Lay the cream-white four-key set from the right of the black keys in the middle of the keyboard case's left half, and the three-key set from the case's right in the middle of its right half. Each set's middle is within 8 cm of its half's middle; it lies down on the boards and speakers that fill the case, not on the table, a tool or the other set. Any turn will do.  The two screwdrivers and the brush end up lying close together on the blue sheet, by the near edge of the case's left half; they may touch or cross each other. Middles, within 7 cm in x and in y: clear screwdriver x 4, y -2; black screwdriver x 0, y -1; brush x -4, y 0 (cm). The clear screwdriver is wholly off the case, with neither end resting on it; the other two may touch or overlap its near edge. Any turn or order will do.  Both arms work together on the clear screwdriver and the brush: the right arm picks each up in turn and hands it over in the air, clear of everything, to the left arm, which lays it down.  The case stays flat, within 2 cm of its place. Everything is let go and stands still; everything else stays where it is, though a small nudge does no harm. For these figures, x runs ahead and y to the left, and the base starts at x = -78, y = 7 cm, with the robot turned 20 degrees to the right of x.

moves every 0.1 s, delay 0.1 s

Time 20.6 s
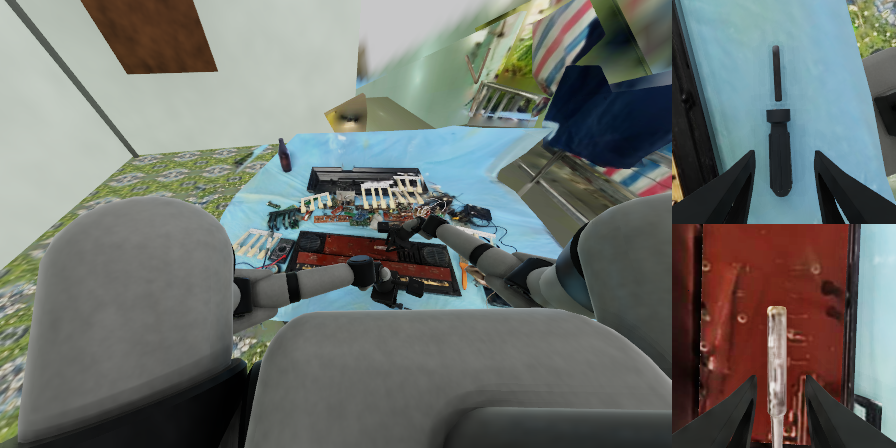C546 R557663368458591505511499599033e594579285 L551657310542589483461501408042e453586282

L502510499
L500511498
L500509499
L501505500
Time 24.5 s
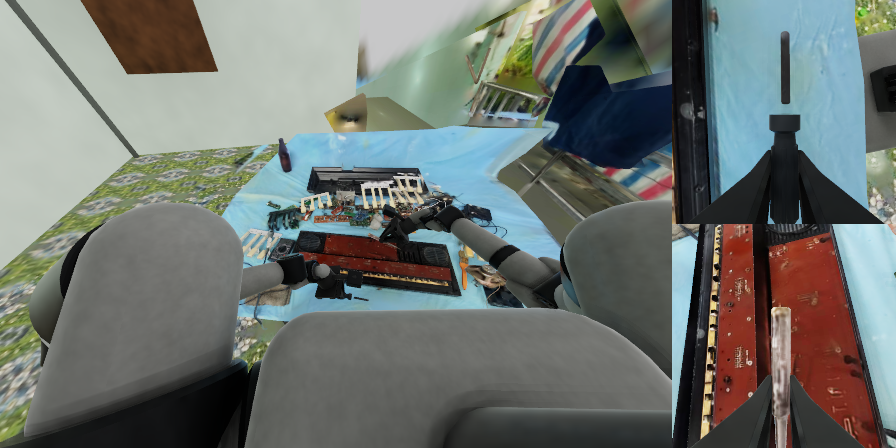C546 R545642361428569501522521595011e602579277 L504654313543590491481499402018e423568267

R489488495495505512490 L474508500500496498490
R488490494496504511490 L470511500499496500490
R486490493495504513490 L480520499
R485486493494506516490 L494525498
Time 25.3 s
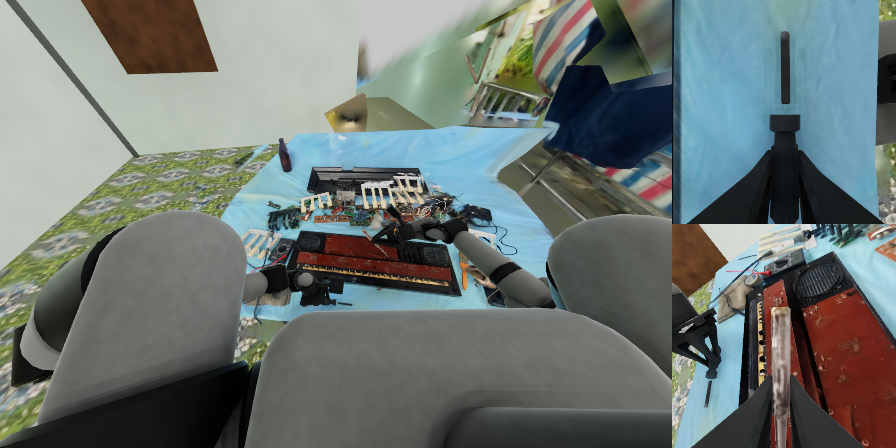C546 R534633355407536505523547585011e601587269 L496663312545589493485499401019e421568264

R480484493494507517490 L501489502497497494513
R481484493494507518490 L501479502493493488500
R482485493494507518490 L498476504491491486500
R482485493494507517490 L499478502490492486500
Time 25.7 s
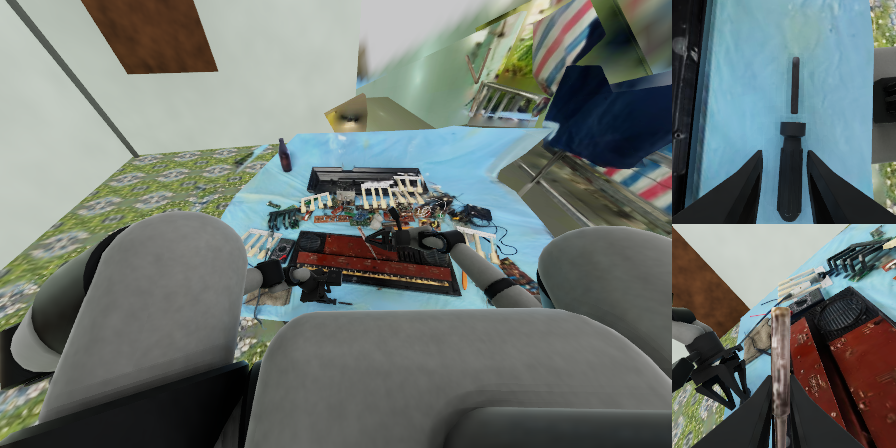C546 R527627351402513512518560578011e598593263 L497656315558581491494494400031e420566263

R481484493494507517490 L501479504490492485500
R482483494494507518490 L500480507490492486500
R483484494494507518490 L500482509490492486500
R483484493494507517490 L502482511490492485500
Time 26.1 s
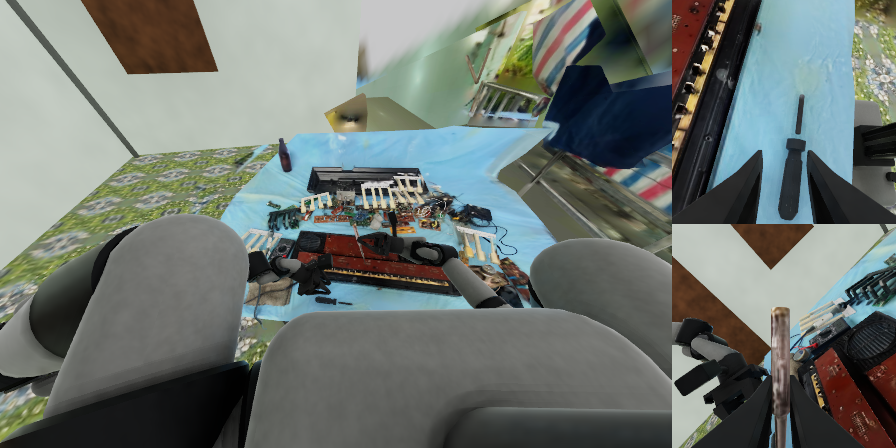C546 R519622348403491521509570571011e592599256 L499647318576565489502481402031e418565262

R483483493494507517490 L503483514490492486500
R484483494493507518490 L504483515490492486500
R491489498496505511490 L507480517491492484500
R498495501499502504490 L506481517490492484500
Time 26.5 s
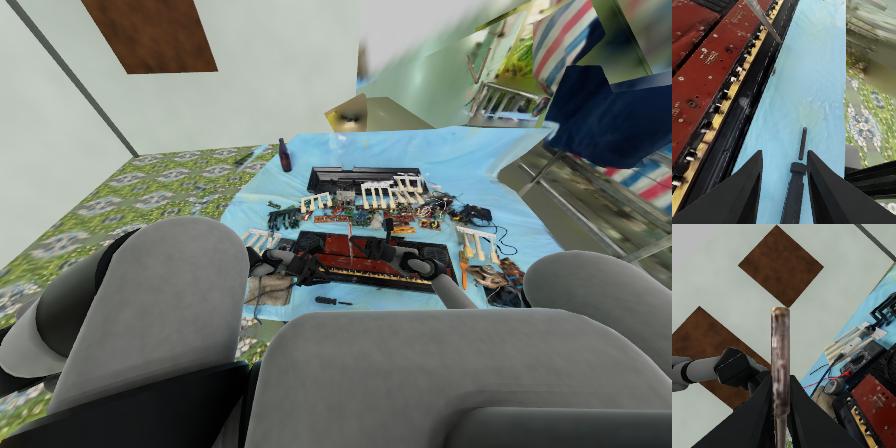C546 R513618344408474531499578563011e587604250 L499639325588546492509466406031e419567262

R501496503 L505482516490491485500
R501495504 L506482517491491485500
R501495504 L505482516490492485500
R501495503 L505483516490492485500
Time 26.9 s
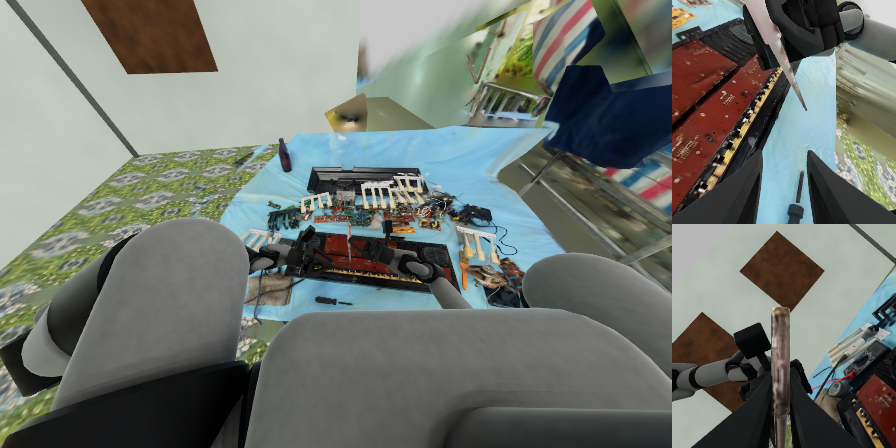C546 R513618344408474531499578563011e586605248 L501631332597525499512452413031e420570263

R501496502 L505483517490492485500
R501498501 L505483517490492485500
R500498501 L504482517490492485500
L504481517490492485500
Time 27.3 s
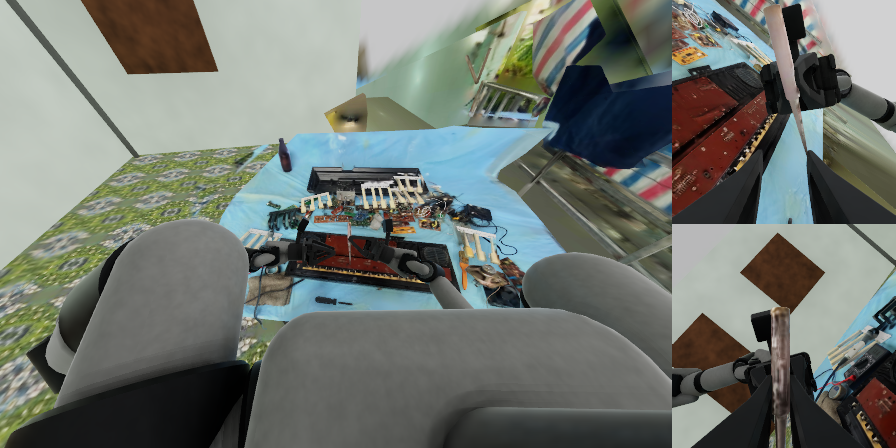C546 R513617345409474531499577563011e585605249 L503623340599504510510438422031e423574264

L503490509494495491500
L503492508495496492500
L502490510494495491500
L502489511494495491500
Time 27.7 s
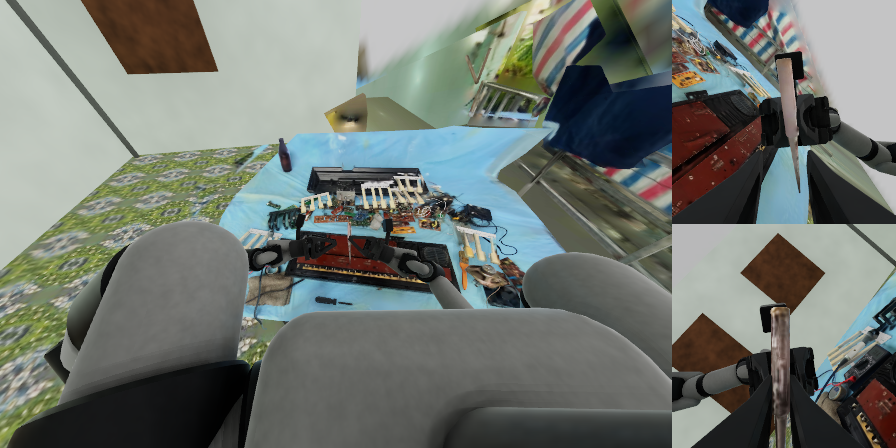C546 R513617345409474531499577564011e585605249 L504618344598491517506431428031e424577264

L501494506497497495500
L501497505497497496500
L501495507496497495500
L501494507496497495500
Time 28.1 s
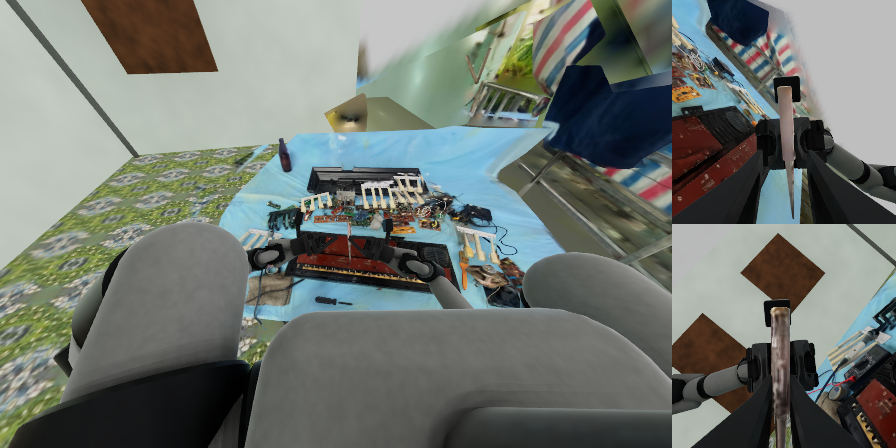C546 R513617345409474531499577564011e585605249 L505616347596484522504427432031e425578264

L500495506497497495500
L500496505497497495500
L501496505497497496500
L501497505497498497500
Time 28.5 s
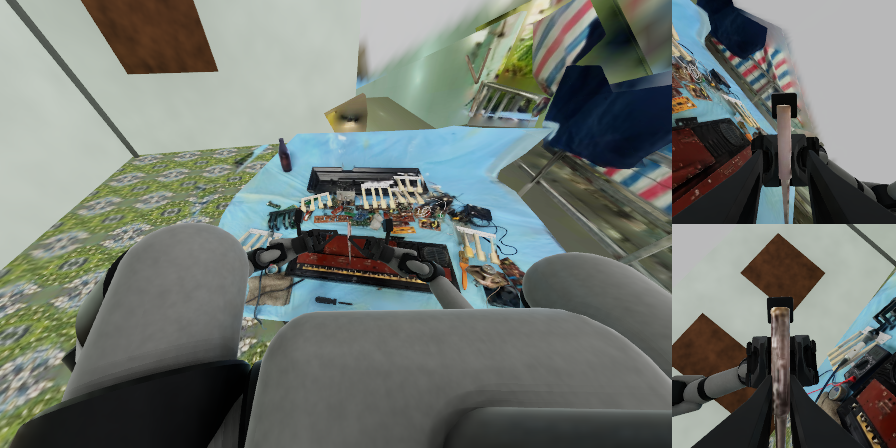C546 R513617345409474531499577564011e585605249 L505614349594479527502424435031e426580264

L501498503
hold
hold
hold
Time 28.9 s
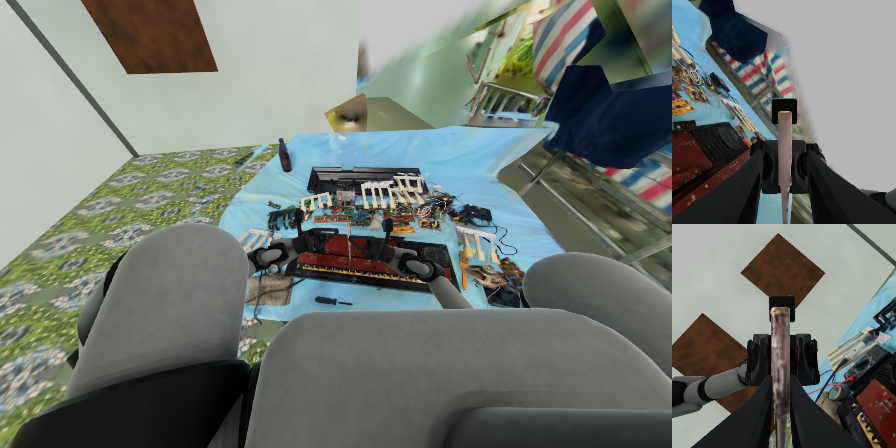C546 R513617345409474531499577564011e585605249 L505613350594478527501423436031e427580264

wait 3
L508498501
L515496502
L513497501
L513496500
L513497501
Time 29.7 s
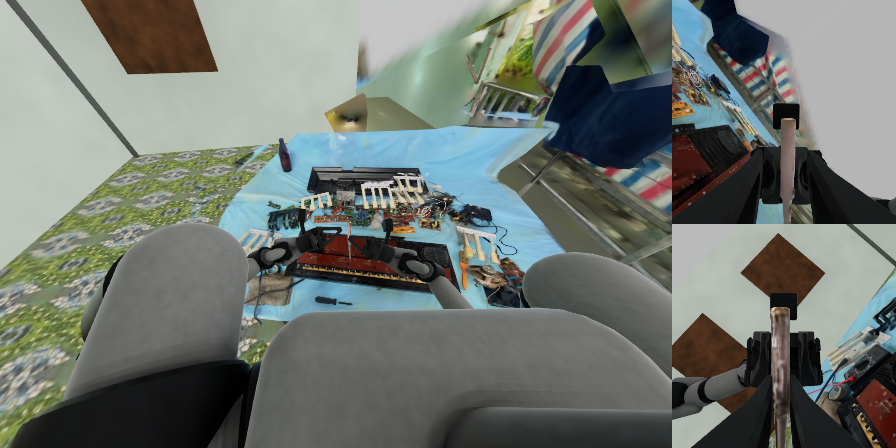C546 R513617345409474531499577564011e585605249 L509613351593478529502423437031e428582265

L513496501
L510497500
L508497499
L509498499
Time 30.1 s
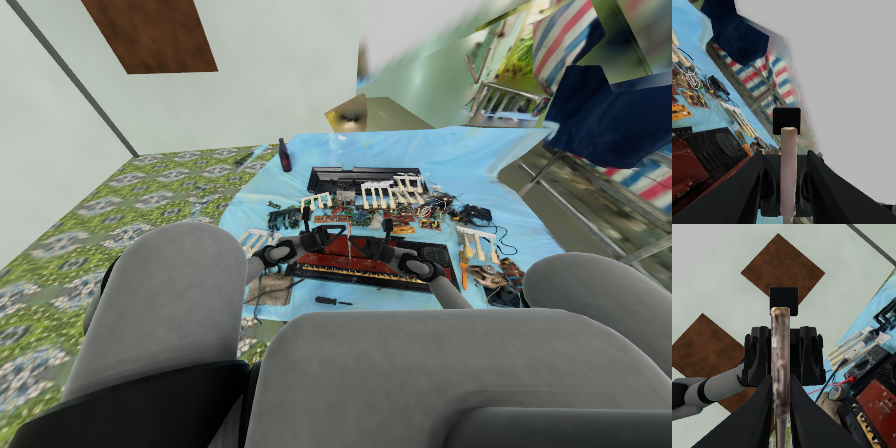C546 R513617345409474531499577564011e585605249 L512612352593478529501423437031e430583266

L511497500
L511497500
L507498500
L504499499501501500468
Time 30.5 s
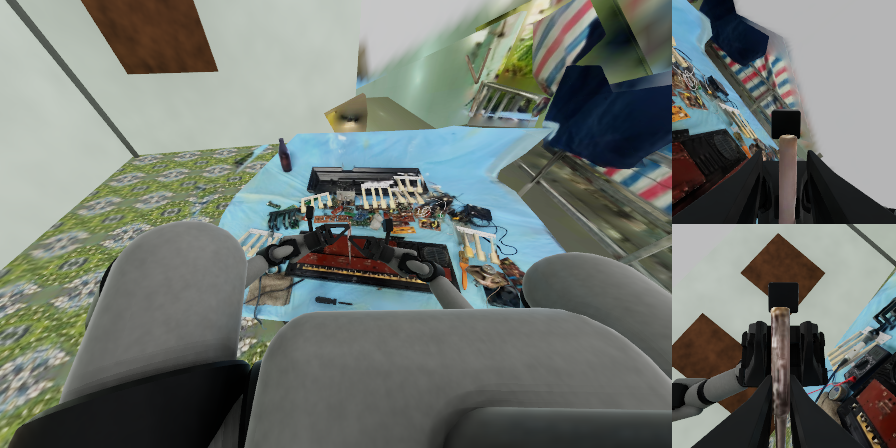C546 R513617345409474531499577564011e585605249 L514611353593478529501423436031e431583266

L503500498501500501468
L502500498500500501484
L502501499500500501489
L502500499500501500489
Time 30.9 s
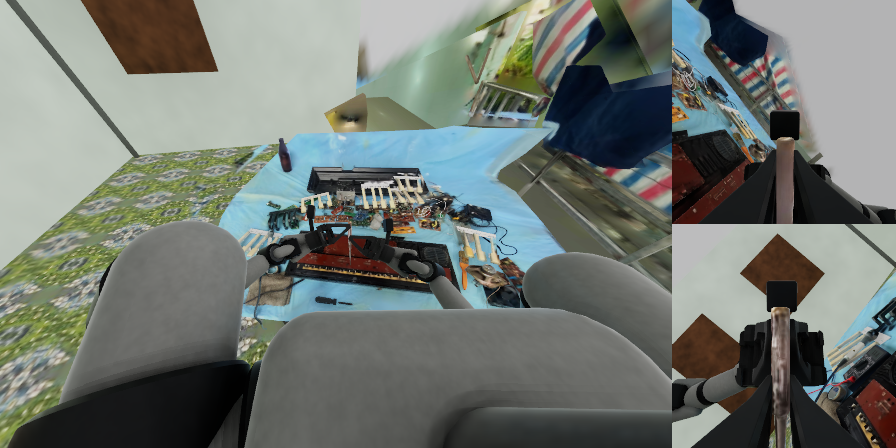C546 R514617345409474531500577564011e585605249 L515611353593478528501423436012e431584266

L501501498500501500489
L501500498
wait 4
R500500500500500500517
R500500500500500500517
R500500500500500500514
L498498503
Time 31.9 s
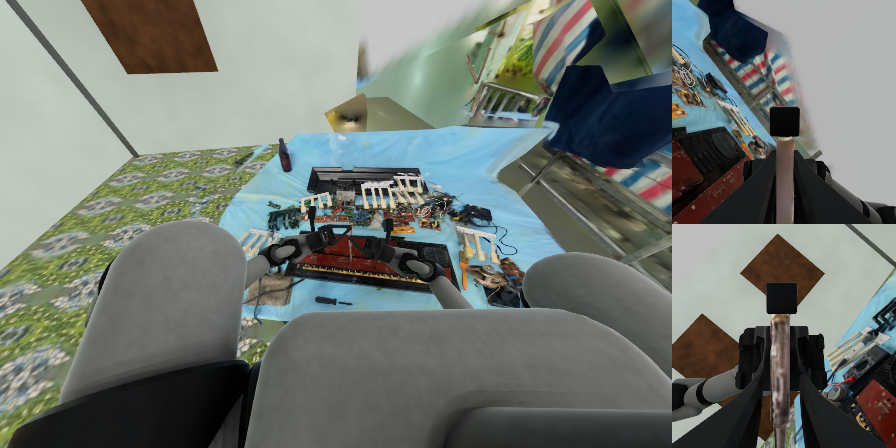C546 R514617345409474531500577564027e585605249 L516612352594479527501423436012e431583267

L498498502
L498499502
L499499502
R512504496
R524507493
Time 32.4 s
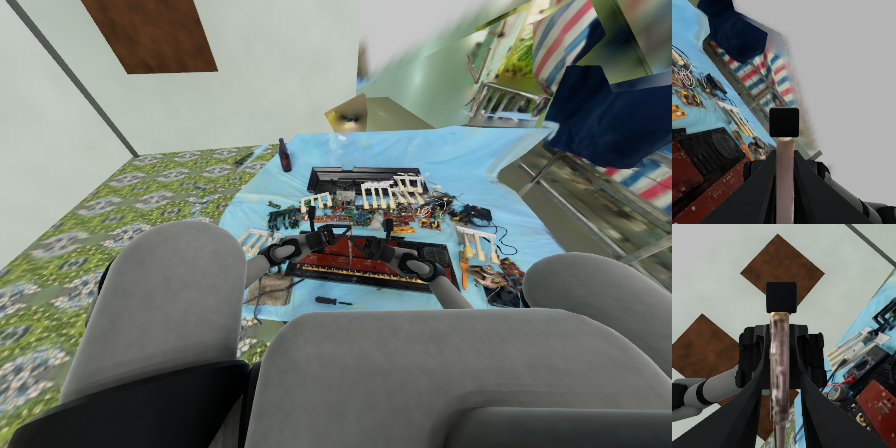C546 R514616345409473531499577564027e587604248 L516611352594478527501423436012e430583267

R532510491499501498500 L492502498504503506490
R532513490498502496500 L485505495507506512490
R533511491495504492500 L483508494509508516490
R535512493492507488500 L486507493509508515490
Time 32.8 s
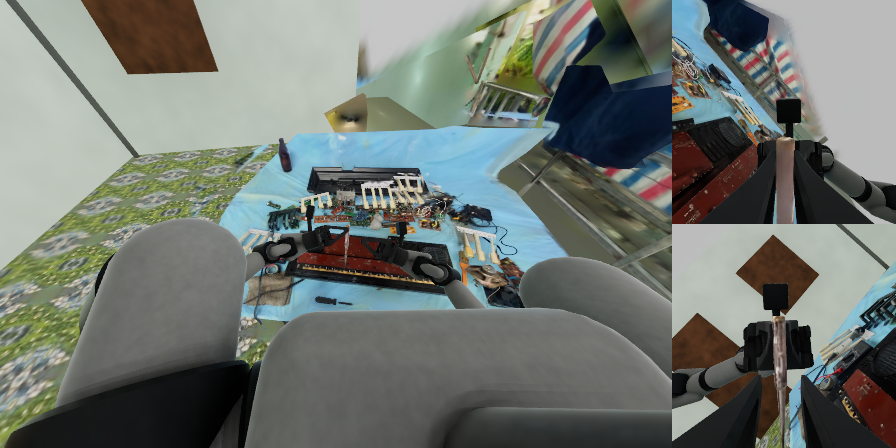C546 R527619343409478535505578562027e591603244 L511614350597489520506428430012e428580267

R523510496494506491500 L493504495505505509490
R522511495493506491500 L495505494505506509490
R529512496491508488500 L496510490507508513490
R526509498494506490500 L496506493506505509490
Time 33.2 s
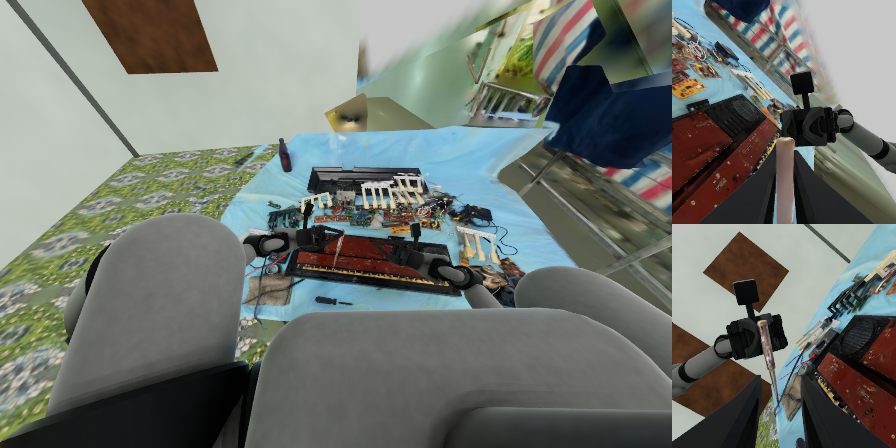C546 R539622343411497546525581553027e596600238 L509617348599504510510436424012e426575269

R523510496493505491500 L499507492505505509490
R529512495491507488500 L501512488507508512490
R525509498494506490500 L501507493506506509490
R522508497494505491500 L502507494506505509490
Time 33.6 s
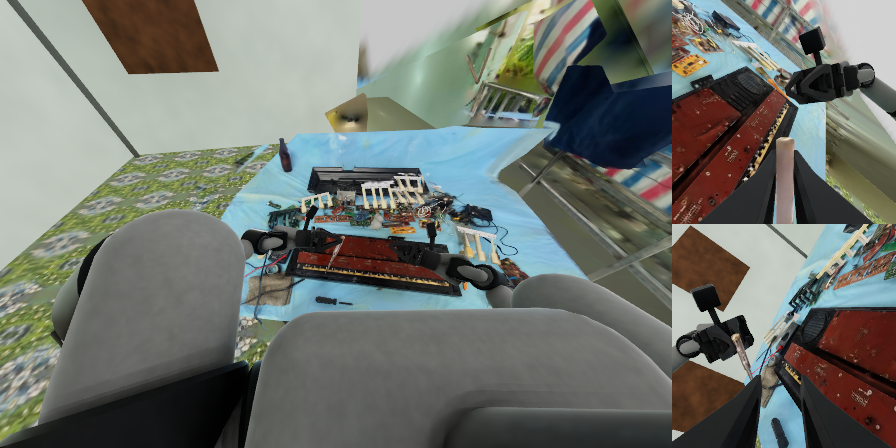C546 R550624343416512554540580545027e599598233 L508620345599516503512443418012e424572269

R529511496492507488500 L504513489507507512490
R525509498494506490500 L503510491505505509490
R521508497494505491500 L502510492506505509490
R529511495492507489500 L503514489508507513490
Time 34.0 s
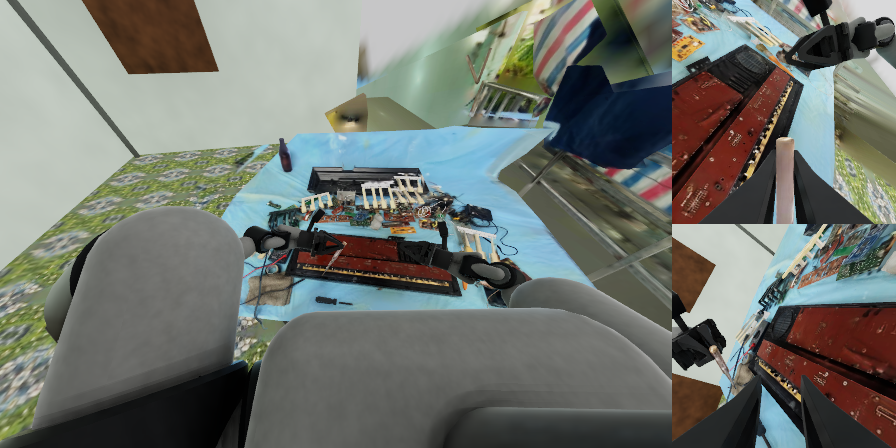C546 R558627342424528558554577533027e600597231 L509625341595530497512452413012e424570270

R526507498494506491500 L504510492505505509490
R523507497494506491500 L503508493505505509490
R529510497492508488500 L503514491508507513490
R525506499495506491500 L504509492506505509490
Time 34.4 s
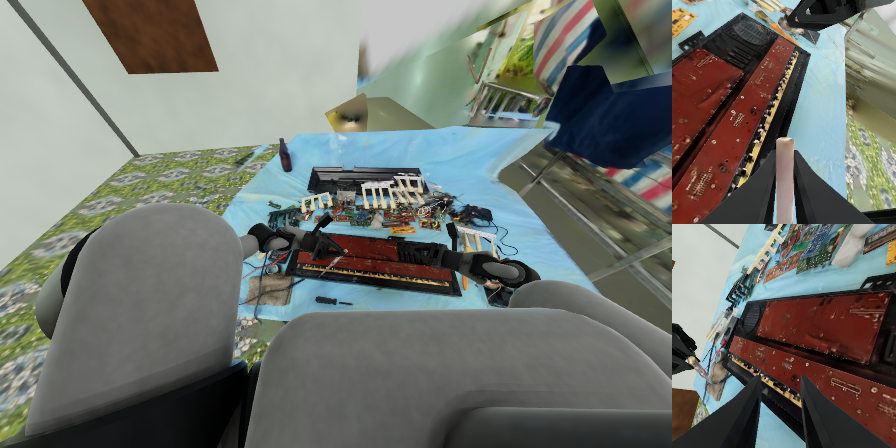C546 R571630342437545563569569520027e601596230 L511630336589545492511462408012e424568271

R522506498494505492500 L503509493506505509490
R531508498492508488500 L504513490507507512490
R526505500495506490500 L504509492505505509490
R524504500495506492500 L503508494506505509490
